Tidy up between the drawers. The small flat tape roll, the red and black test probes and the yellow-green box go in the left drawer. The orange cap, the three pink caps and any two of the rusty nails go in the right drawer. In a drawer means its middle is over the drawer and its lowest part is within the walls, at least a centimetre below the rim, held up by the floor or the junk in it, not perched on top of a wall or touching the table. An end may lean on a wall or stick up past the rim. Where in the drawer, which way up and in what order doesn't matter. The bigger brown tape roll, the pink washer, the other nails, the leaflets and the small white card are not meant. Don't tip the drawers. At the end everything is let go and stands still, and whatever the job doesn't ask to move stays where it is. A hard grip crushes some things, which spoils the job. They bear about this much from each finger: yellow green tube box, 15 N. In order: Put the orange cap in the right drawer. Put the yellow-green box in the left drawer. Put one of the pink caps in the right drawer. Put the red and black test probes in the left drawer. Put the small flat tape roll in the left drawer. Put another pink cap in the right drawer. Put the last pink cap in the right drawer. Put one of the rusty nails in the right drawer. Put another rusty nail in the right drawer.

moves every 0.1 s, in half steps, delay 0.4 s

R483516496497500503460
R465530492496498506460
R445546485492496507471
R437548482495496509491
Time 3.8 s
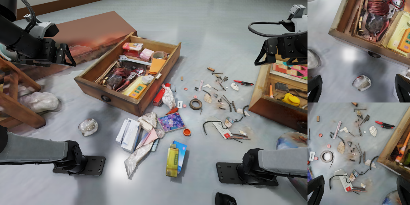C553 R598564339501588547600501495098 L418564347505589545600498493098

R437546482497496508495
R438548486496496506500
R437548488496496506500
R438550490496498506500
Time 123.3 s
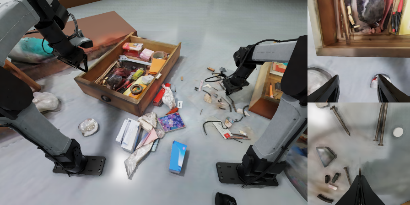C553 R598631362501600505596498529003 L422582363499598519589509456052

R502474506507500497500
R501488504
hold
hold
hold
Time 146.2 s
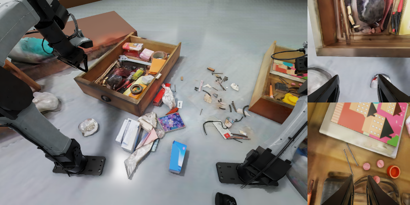C553 R686608379535586538593475472020 L422582363499598519589509456052

R477474468493498503500
R484478476
R488480481
R488478481
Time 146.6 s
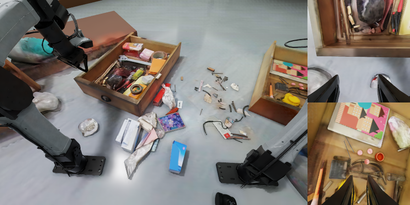C553 R682592370535586537592475471020 L422582363499598519589509456052

R489476483
R492478484
R496482489
R497494493
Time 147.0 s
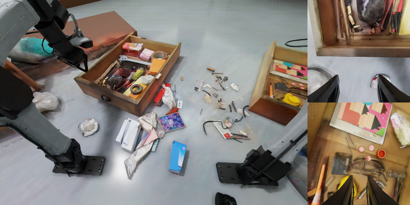C553 R681592369534587536593475472020 L422582363499598519589509456052

R499504498
R500508500
R503504501
R503504503
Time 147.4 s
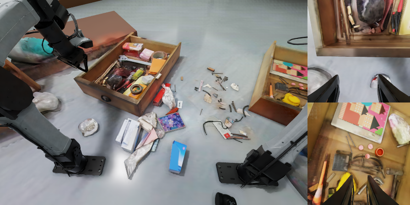C553 R679588367535587536593475472020 L422582363499598519589509456052

R501504504
R501504504
R501504504
R501502504
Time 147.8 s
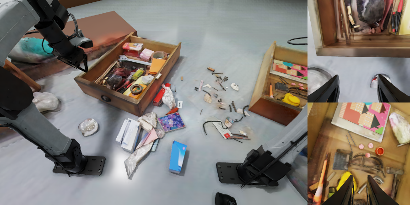C553 R679589367534587536593475473020 L422582363499598519589509456052

R501502502
R501502502
hold
hold
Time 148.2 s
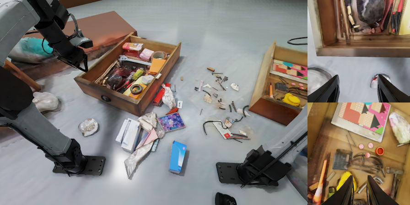C553 R679589367534587535593475473020 L422582363499598519589509456052

hold
hold
hold
hold
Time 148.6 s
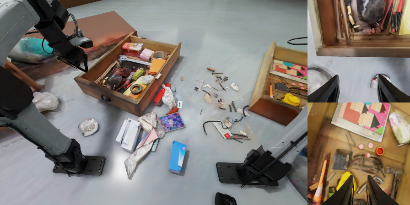C553 R679589367534587535593475473020 L422582363499598519589509456052

hold
hold
hold
